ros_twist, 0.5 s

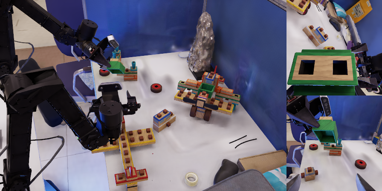R 369 -112 158, 40 91 -1, 91 -40 11, 72. L 397 32 172, 40 -87 -29, -46 -47 76, 63. Camera 161 -819 740, 31 71 -63, 92 -40 0

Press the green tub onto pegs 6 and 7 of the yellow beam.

right_twist: {linear: {x: 0.000, y: 0.000, z: -0.001}, angular: {x: 0.00, y: 0.00, z: -0.01}}
right_gripper: {position: 0.072}
left_twist: {linear: {x: -0.018, y: -0.087, z: -0.010}, angular: {x: -0.59, y: 0.37, z: 0.08}}
left_gripper: {position: 0.022}
